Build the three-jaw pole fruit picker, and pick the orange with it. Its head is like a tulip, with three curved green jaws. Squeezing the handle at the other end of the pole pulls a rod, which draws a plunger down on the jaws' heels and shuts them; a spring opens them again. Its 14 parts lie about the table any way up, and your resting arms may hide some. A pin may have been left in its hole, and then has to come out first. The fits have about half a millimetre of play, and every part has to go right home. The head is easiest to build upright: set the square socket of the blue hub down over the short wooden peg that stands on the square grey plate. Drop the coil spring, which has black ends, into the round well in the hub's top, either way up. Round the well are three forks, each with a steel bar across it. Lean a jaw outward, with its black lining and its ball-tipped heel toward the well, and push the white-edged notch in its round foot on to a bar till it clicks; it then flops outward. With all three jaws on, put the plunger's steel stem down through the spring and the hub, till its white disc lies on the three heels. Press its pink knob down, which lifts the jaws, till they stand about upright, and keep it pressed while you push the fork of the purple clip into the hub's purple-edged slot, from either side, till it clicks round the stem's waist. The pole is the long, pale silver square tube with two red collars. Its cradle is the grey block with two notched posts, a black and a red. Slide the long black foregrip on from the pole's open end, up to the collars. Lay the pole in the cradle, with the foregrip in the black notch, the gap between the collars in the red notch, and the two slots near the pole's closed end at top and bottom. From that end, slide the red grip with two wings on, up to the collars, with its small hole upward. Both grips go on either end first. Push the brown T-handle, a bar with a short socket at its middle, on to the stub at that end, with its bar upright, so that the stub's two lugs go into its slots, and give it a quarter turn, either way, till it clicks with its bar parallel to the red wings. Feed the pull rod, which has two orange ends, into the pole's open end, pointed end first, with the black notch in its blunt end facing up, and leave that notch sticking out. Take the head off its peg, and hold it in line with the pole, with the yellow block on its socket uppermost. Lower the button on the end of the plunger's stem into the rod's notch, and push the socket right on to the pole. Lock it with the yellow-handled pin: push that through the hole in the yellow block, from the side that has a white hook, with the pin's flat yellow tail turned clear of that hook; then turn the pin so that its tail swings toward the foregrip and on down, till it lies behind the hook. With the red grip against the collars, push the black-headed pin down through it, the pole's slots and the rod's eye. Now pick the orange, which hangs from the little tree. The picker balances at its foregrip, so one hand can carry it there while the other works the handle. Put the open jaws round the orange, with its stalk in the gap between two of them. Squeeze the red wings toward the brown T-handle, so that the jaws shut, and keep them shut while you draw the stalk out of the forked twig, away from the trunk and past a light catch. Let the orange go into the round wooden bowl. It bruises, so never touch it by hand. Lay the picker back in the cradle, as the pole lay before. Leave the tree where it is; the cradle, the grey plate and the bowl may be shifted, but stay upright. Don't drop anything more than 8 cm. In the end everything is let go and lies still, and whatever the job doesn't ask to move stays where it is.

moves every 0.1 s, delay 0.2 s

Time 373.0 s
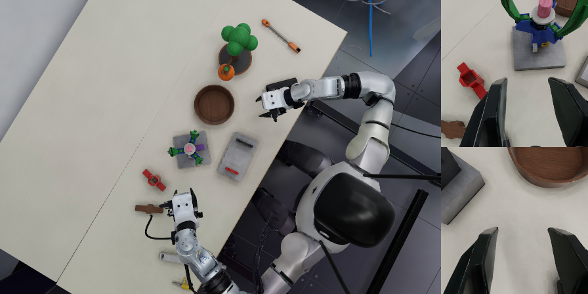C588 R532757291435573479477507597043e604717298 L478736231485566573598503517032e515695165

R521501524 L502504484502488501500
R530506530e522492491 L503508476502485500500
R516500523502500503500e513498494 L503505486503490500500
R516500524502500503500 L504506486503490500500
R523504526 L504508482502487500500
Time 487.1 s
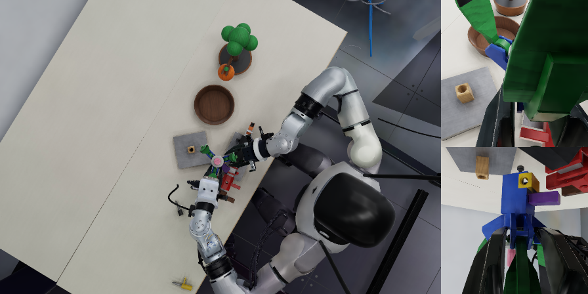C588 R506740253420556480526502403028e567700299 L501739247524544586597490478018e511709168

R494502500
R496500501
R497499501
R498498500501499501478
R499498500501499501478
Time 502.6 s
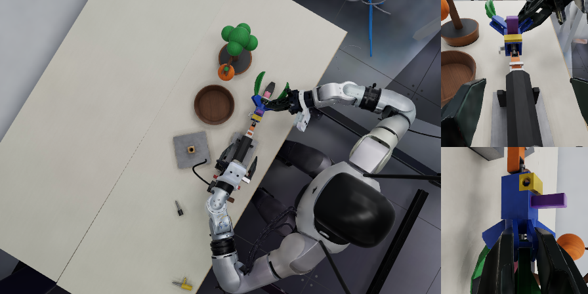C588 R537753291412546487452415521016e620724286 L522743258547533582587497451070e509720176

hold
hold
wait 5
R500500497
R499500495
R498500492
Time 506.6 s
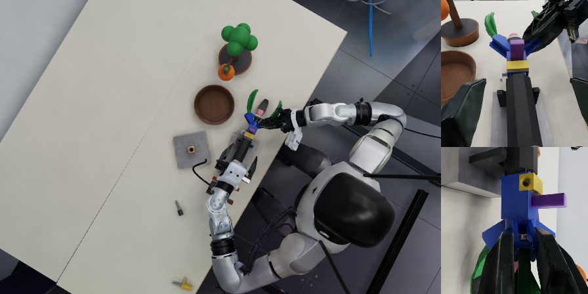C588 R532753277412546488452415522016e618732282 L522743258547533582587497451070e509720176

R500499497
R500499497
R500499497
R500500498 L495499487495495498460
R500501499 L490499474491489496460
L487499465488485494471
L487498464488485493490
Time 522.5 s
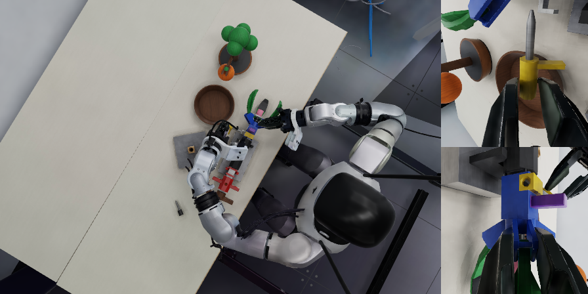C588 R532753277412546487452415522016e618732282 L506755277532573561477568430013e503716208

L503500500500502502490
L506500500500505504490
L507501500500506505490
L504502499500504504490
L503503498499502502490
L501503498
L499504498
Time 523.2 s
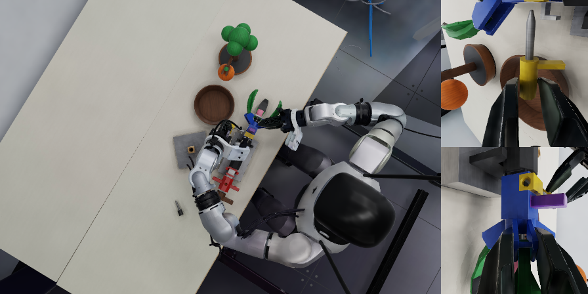C588 R532753277412546487452415522016e618732282 L507755277533573560471568433013e503716208

L499504498
L499504498
L499503498
L499502499
hold
hold
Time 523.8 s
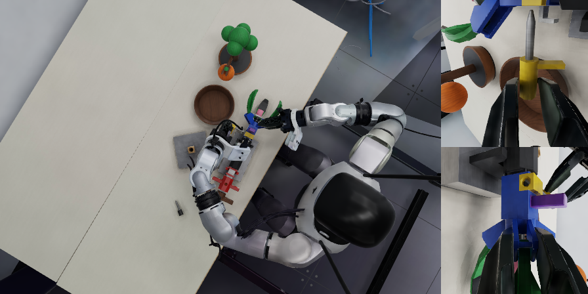C588 R532753277412546487452415522016e618732282 L507755277533574559471568432013e503716208

hold
hold
L500501499501500500490
L500502499502500501490
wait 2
L502499499
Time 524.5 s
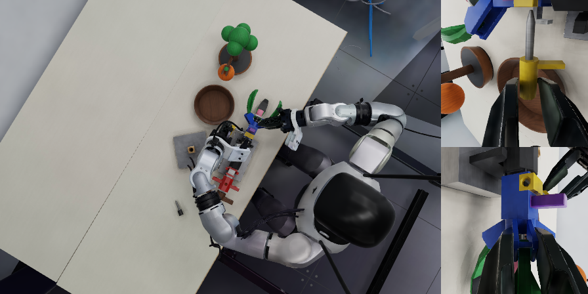C588 R532753277412546487452415522016e618732282 L507756276532574559470567432013e503716208

L504499498
L506498498
L507498498
L509498497
L510499497
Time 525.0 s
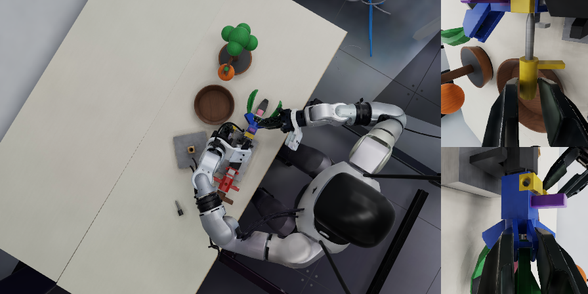C588 R532753277412546487452415522016e618732282 L508756276531574560470568433013e503717206

L508500497
L508500497
L507500497
L507499497
L507500497
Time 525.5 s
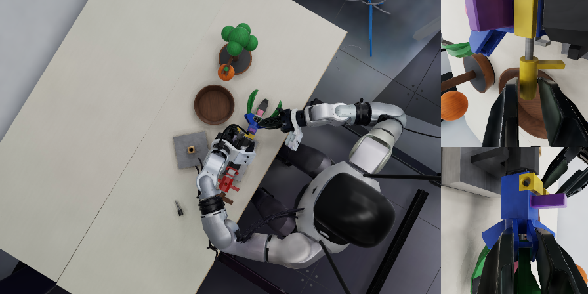C588 R532753277412546487452415522016e618732282 L511756274532573560470568433013e503718204

L507499497
L506499497
L507500497
L508500497
L507499497
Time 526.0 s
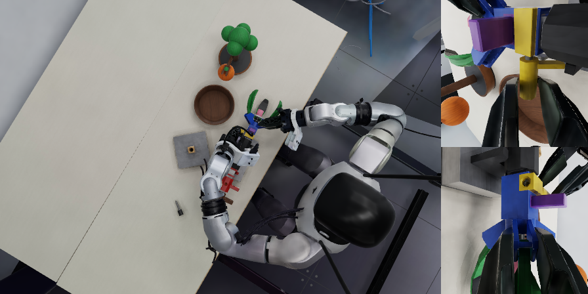C588 R532753277412546487452415522016e618732282 L514756273532573560470568433013e503719202

L505499498
L504500498
L500500500500500500490
hold
hold
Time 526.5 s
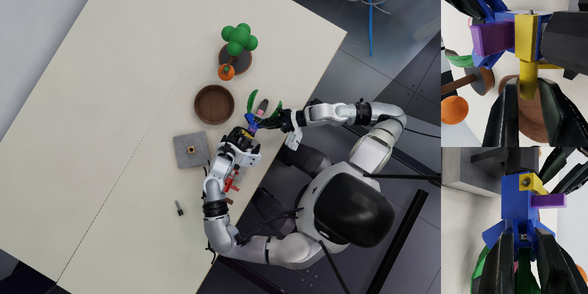C588 R532753277412546487452415522016e618732282 L514756273530573561471568432013e503719201

hold
L500500500500500500514
L500500500500500500512
L500500500500500500509
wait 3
L500500500494499504500
L500500500488497509500
L501500500485497511500
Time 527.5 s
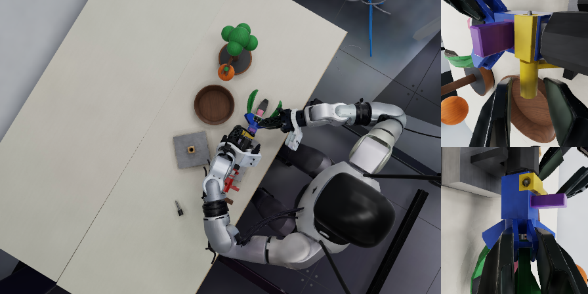C588 R532753277412546487452415522016e618732282 L514756273530574560470567432024e503719201

L502501499483497512500
L501502498483497512500
L500501498483496513500
L499502497483496513500
L499502498483497513500
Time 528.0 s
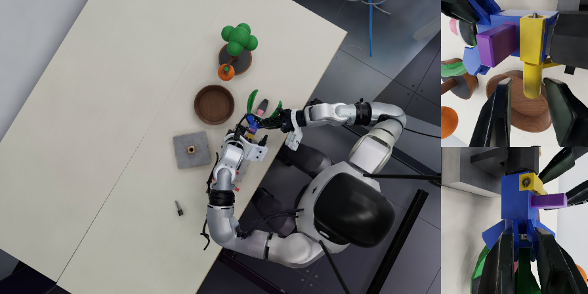C588 R532753277412546487452415522016e618732282 L514755272513590542463544418024e503715209

L496503497482497514500
L494503497482497514500
L494502497482497515500
L494502497483498515500e512477526
L493502497489498510500e507481516
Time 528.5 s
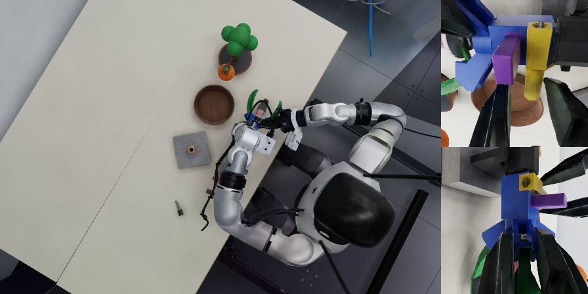C588 R532753277412546487452415522016e618732282 L515754272494598519458515410024e506710220

L495503496494497504500
L497504496498498501500
L498501499
L497500499
L497500500
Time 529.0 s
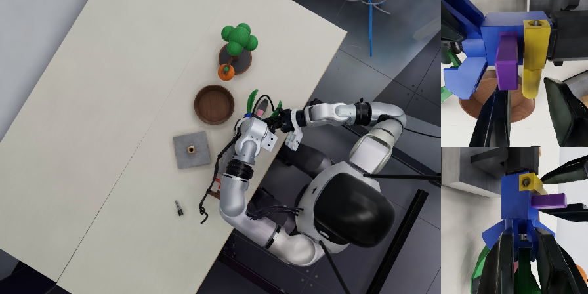C588 R532753277412546487452415522016e618732282 L514754271483598507459500409024e509705225

L498500500
L498500500
hold
hold
L499500501502500499500
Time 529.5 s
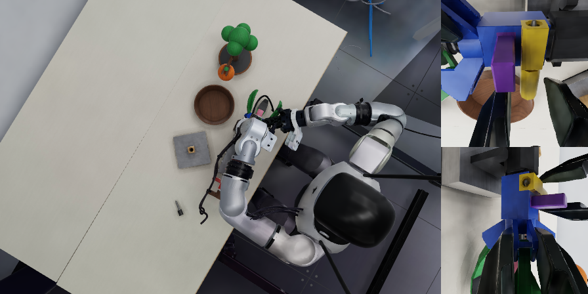C588 R532753277412546487452415522016e618732282 L514755271483598507459499409024e509705225

L498501501504501498500
L499501501504501498500
L501501501502502498500e498496497
L502500501501501499481e499496500
L502501499499500499481
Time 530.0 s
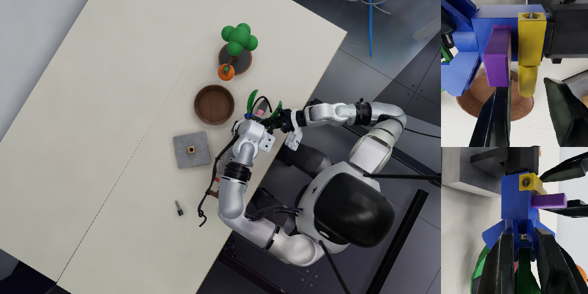C588 R532753277412546487452415522016e618732282 L513755271484598510459503409024e508705224

L502502499500500499492
L502501499500500499493
L502501499500500499492
hold
hold
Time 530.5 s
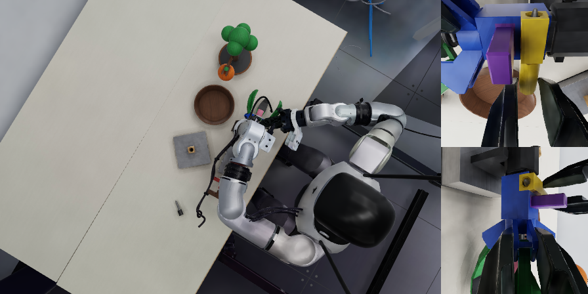C588 R532753277412546487452415522016e618732282 L513755272484598511458503409014e508704224

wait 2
L502501499
L504500498
L503500498
L503500499e500495501
L503500500e501495502
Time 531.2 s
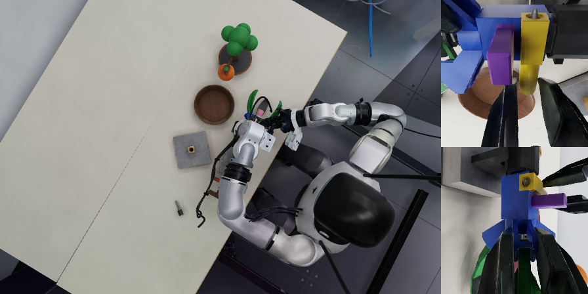C588 R532753277412547487452415522016e618732282 L513755271484598511460504408014e507704223

L503501499
L503501499
L503500499
L503500500
L503500500
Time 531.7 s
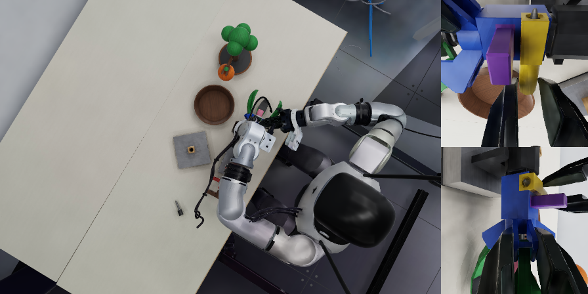C588 R532753277412547487452415522016e618732282 L513755271484598512460505408014e507704223

L502500499
L502501499
L502501499505500497490
L502501499511500494490
L502500499515500493490e488502476
L502500499516500493490e490503476
L503501500516501493490
L503501500516501492490
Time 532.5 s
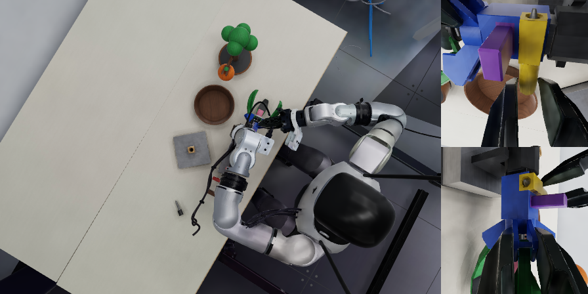C588 R532753277412546487452415522016e618732282 L513755271491596525462520410014e504705217

L502501500515501493490
L502501500516501493490
L501501499516500493490
L501501499516500493490
R499498499 L502501500515501493490
